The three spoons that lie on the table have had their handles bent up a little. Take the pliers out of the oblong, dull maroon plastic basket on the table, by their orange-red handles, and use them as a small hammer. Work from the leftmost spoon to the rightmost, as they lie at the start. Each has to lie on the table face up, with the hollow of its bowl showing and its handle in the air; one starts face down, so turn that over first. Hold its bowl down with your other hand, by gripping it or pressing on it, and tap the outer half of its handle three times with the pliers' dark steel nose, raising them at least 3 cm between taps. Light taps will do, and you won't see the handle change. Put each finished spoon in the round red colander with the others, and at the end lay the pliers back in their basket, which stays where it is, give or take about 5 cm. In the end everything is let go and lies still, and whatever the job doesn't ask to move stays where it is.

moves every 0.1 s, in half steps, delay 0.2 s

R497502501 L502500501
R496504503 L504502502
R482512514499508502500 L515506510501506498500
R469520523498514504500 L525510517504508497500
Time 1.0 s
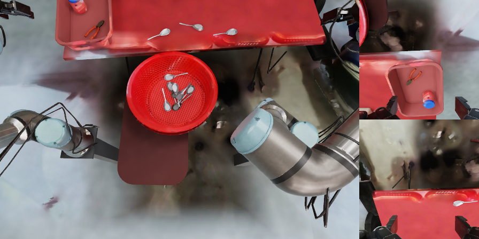C573 R632647388500589546400500499087 L353643393500587549400501499088

R442540545495526506500 L549518533506518496500
R418556563494536508500 L568526544508524493500
R387576587490548511500 L594536559511532492500
R363592605489558514500 L613542570512540488500
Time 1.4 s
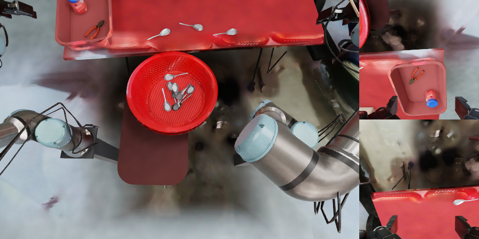C573 R629649391501589545400499504087 L355644395503586550400502502088

R342604619488566516500 L630548581515544487500
R330614626488570516500 L639552585516548485500
R321618631488574516460 L646554589518550486460
R316618635488576516460 L648556589518550486460
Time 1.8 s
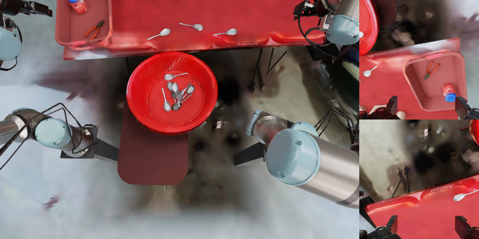C573 R614659402505592540404494527087 L368648403514583553402505517088

R314620636488576516460 L650556590518552486460
R314622636488576516490 L650556590518552486490
R314622636488576516460 L650556590519552485460
R314624636488576516462 L650556590519552485468
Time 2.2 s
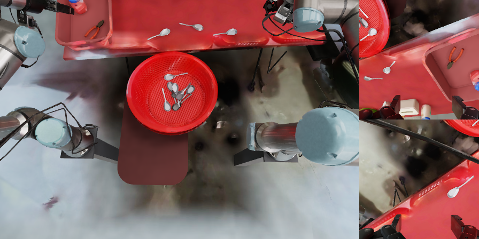C573 R593673419510594532417490555070 L385655414530578555408509538072

R314624636487576518477 L650556590519552485483
R315624635487576518478 L648556589519552485485
R315624635487576518484 L648556589518552486488
R315626635485578517500 L650554590519552485500
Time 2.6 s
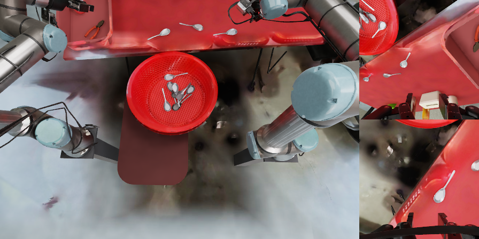C573 R571688435511597523440488579035 L403662425547572552419511558040

R315626635485578517500 L650554590519552485500
R316626633485578517500 L650556590519552485500
R316626633485576517500 L650556590519552485500
R316626631485576517500 L648556589518552486500
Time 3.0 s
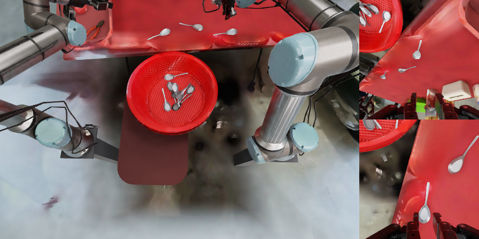C573 R549702452510599514469490595025 L421668436561565545434511574032

R327626623487572518500 L648556589518552486500
R337626616488568516500 L648556589519552485500
R363622598489556514500 L644556588519550485500
R385620582490548511500 L641554586518548486500
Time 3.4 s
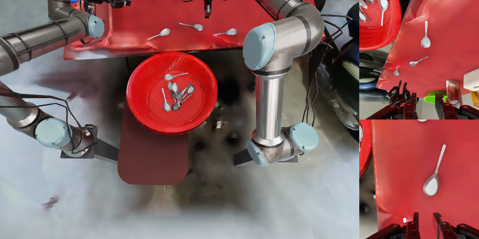C573 R527717468506600506501494600025 L439674447574558535452508588032

R417608557494534508500 L627550577515544487500
R441598538495524506500 L614544568514540489500
R464576523496514503500 L590536553512532490500
R479560512497508501500 L569528540508524493500
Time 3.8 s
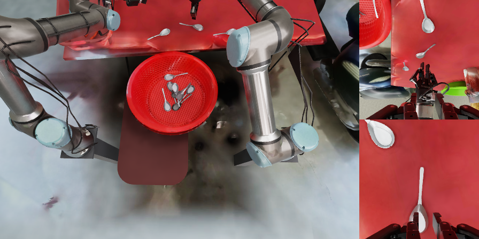C573 R513731479501600501522499598025 L456680458583551523471504596032

R488540506 L545520526504516495500
R494526504 L530514517504510497500
R497516501 L516508508
R497508501 L509506504
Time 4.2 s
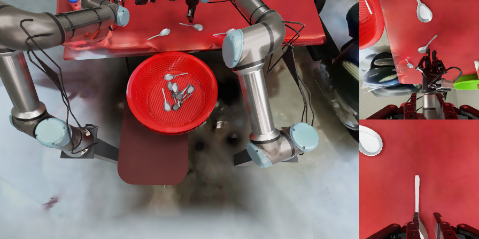C573 R510738481500600500526500596025 L465684463587547516482500598032

R497506501 L505504503
R498504499 L504502502
R498504499
hold
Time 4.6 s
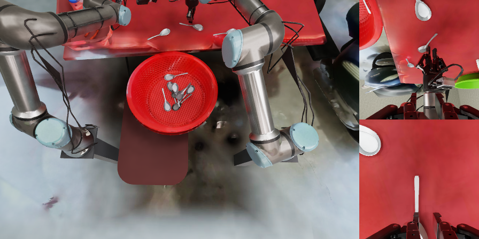C573 R510739481500600500527500596025 L466685464587547514484500599032

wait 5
R498502499
R497504496
R493508488
R487514480
R487518480
R488516483
R492510489
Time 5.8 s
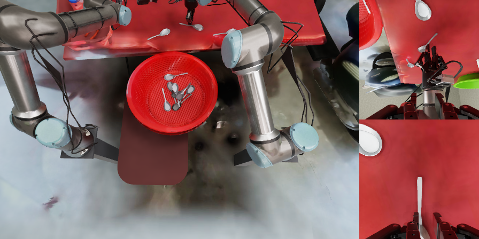C573 R509741480501600499527501596025 L466685464587547514484500599032

R495506493
hold
hold
R500494500
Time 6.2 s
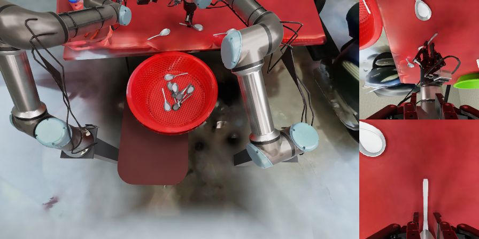C573 R508744478501600499527501596025 L466685464587547514484500599032

R501492503
R501492503
R501492503
R501494503
R501494503
R501494503
R501494503
R501494503
R501494503
R502496501
hold
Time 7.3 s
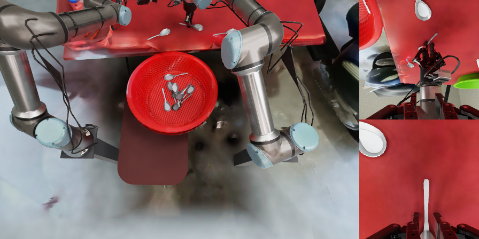C573 R507744477500600499527500596025 L466685464587547514484500599032

hold
hold
hold
hold
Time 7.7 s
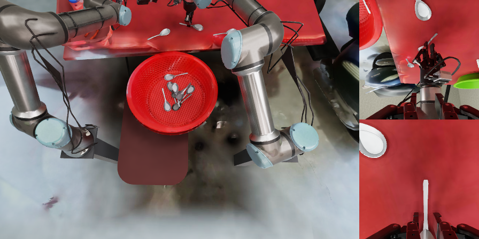C573 R507743478500600500526500596025 L466685464587547514484500599032

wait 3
R497502501
R497504501
R497506501
R497506501
R498508499
R498510499
R498512499
R499514497
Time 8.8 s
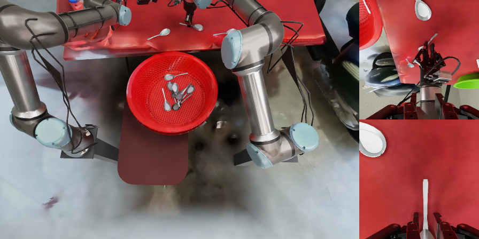C573 R508743478500600500527500596025 L466685464587547514484500599032

R499514497
R499514497
R499514497
R498514499
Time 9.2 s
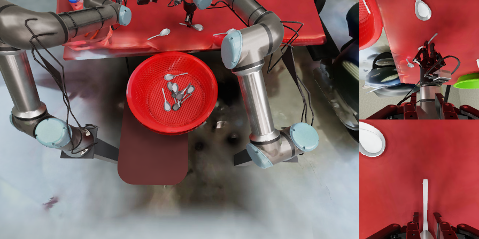C573 R507744478500600500527500596025 L466685464587547514484500599032

R498514499
R498514499
R498514499
R498514499
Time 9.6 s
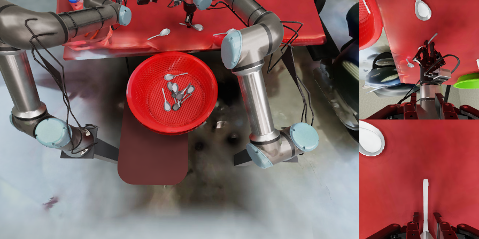C573 R508745478500600500527500596025 L466685464587547514484500599032

R499512497
R499512497
R500500500
hold
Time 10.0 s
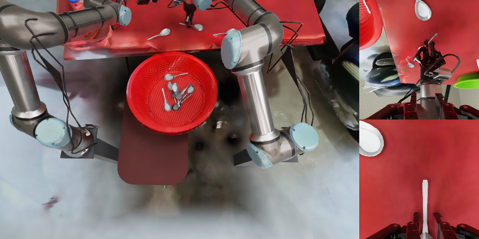C573 R507745478500600500527500596025 L466685464587547514484500599032

R500498500
hold
hold
R500502500502500501475
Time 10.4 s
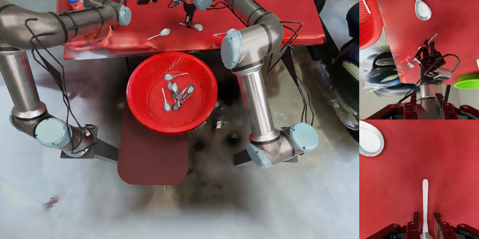C573 R507745478500600500527500596025 L466685464587547514484500599032

R500502500502500501475
R500502500502500501475
hold
R498498499500500500484
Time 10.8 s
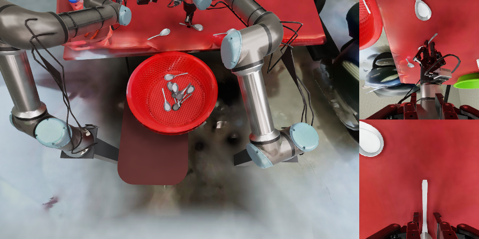C573 R507745478500600500527500596020 L466685464587547514484500599032

R498498499500500500491
R498496499500500500491
R498496499500500500491
R498486499
R498476499
R498454499499498506491
R497438496501496512491
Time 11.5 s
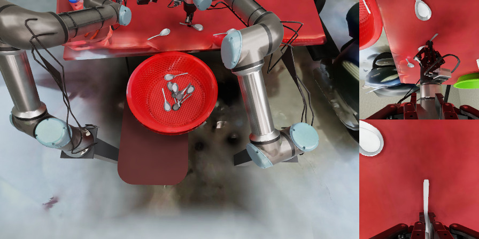C573 R508745478500600500527500596009 L466685464587547514484500599032

R496416494501488530491 L503502499
R496400489502484546491 L504502500
R493388483504474571492 L517508502
R493378479506468592492 L530514506
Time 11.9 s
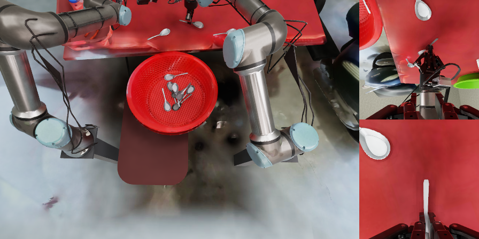C573 R507740478497600500525500597009 L466685464587547514484500599032

R491382473507460610491 L555526511
R492384470508456622492 L575538514
R492400470508458622492 L592546516
R494414471509460618492 L605552518
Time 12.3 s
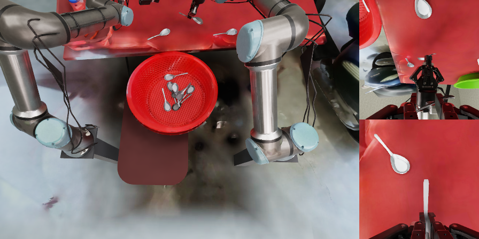C573 R506725475461592498511506599009 L470686464587547514484500599032

R498436477507468599492 L605552518
R499454484506474583492 L600550518
R501472489505482558491 L580542514
R501488494501488538492 L564534511
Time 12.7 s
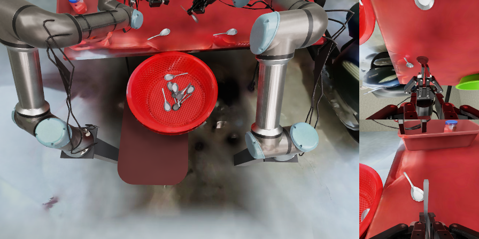C573 R505716472426567491492505600009 L480690466587547514484500599032

R502496496500494522492 L541524507
R501500498500498513492 L525516503
R501502498499498506492 L514510503
R500504500 L508508502
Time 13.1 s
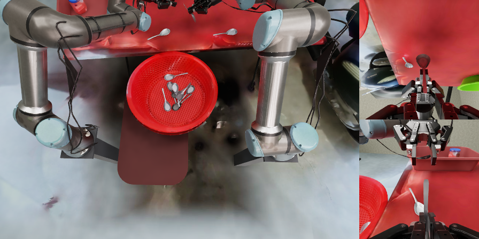C573 R505712470413548486484500599009 L489695468587547514484500599032

R500506500 L504506502
R500504500
hold
hold
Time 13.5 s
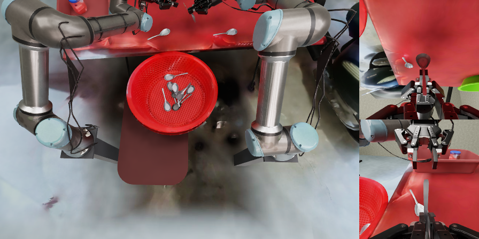C573 R505712470412546486484499599009 L491696468587547514484500599032

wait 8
L504502500
L507504499
L523514502
L539522506
L556530509502498501500
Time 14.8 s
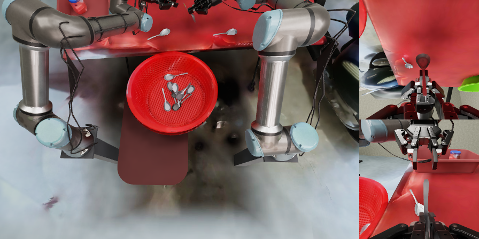C573 R505713470412546485483500599009 L491696468587547514484500599032

L564534511
L556530509
L545524508
L529516505
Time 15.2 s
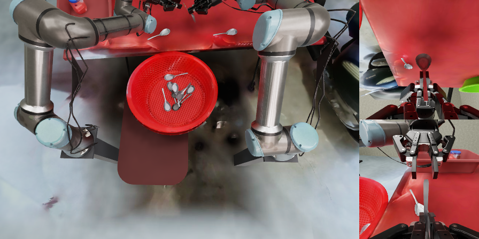C573 R505713470412546485483500599009 L496699469587547515484499599032

L518510504
L510506503500500500468
L505502503500500500468
L504502502500500500468
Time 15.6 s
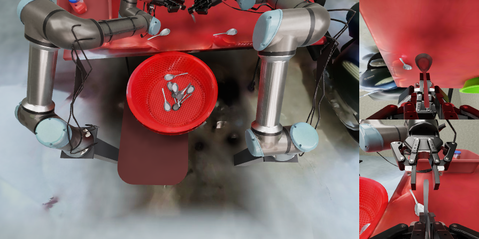C573 R505712470412546485483500599009 L500702470587547515483499599032

hold
L502500501500500500476
L502500501500500500492
L502500501500500500492
